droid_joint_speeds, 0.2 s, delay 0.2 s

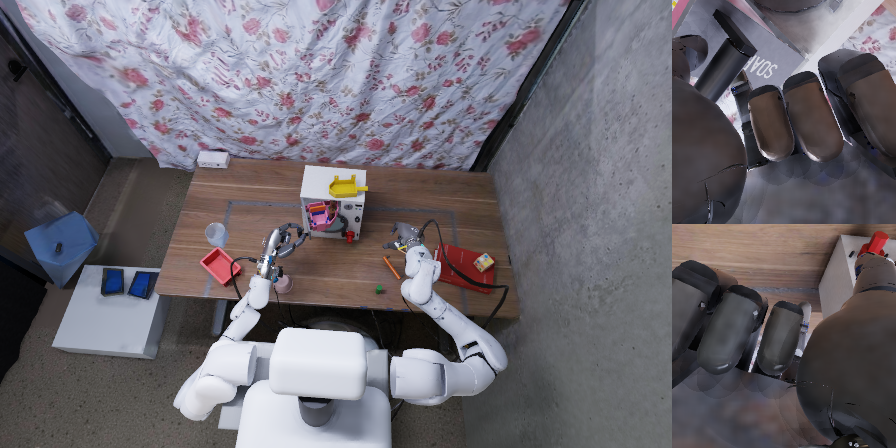R joints -48 -55 -20 -148 -43 -68 57, 500 -198 247, 8 26 -96, -87 48 6, 50, tips -68 -132 234, -68 -196 233, -25 -141 141, -5 -144 132, 11 -151 128. L joints 78 30 9 -117 7 -11 19, 502 118 265, 44 -88 -17, 89 45 -1, 13, tips -66 153 213, -68 177 217, -35 149 125, -21 153 116, -2 162 108. Camera -126 -21 1383, 52 2 -86, 7 -100 2

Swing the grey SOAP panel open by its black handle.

[0.10, 0.48, -0.31, -0.07, -0.04, 0.02, -0.24, 0.53, 0.000, 0.000, 0.000, 0.002, 0.006, 0.000, 0.000, 0.000, 0.000, 0.000, 0.000, 0.000, 0.000, 0.000, 0.000, -0.17, 0.23, -0.13, 0.44, -0.40, -0.45, -0.43, 0.87, 0.000, 0.000, 0.000, 0.000, 0.000, 0.000, 0.000, 0.000, 0.000, 0.000, 0.000, 0.000, 0.000, 0.000, 0.000]
